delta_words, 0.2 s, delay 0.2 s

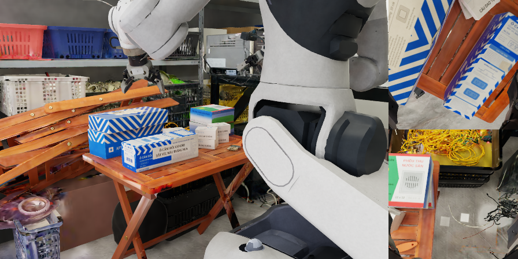R 216 67 1401, -57 57 58, 71 -1 70, 126. L -158 128 1081, 11 91 41, 97 0 -25, 120. Camera 334, 0 22 97, 100 0 0

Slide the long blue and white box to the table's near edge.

L right 26 down 37 near 30 tipnear 10 cw 14 tipleft 4 close 1
